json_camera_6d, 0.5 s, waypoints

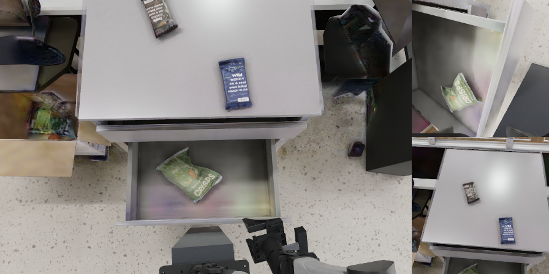R 127 294 971, -15 -31 94, 18 92 34, 74. Camera 742, 0 -23 -97
{"arm": {"position": [0.127, 0.294, 0.971], "rotation": [0.971, -0.223, 0.083, 0.183, 0.924, 0.336], "gripper": 0.074}}

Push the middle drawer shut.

{"arm": {"position": [0.145, 0.360, 1.062], "rotation": [1.000, -0.016, 0.005, 0.014, 0.961, 0.275], "gripper": 0.074}}
